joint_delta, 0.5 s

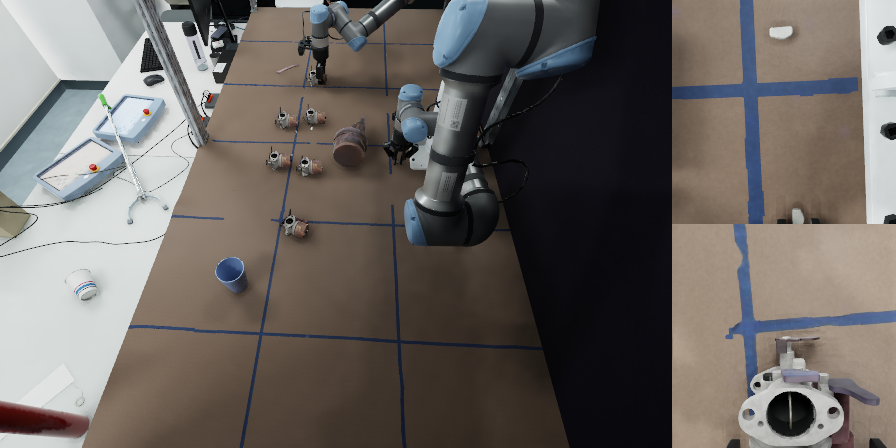R joints 49 -77 88 -67 121 56, 512 -438 18, 0 0 -100, -8 -100 0, 88. L joints -5 -117 -107 -91 -93 7, 171 99 14, 0 0 -100, -100 6 0, 20. Camera 364 1093 1017, 3 -56 -83, -100 -4 -1

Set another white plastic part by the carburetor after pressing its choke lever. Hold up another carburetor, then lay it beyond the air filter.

R499501497502500500496 L500500502498500500499
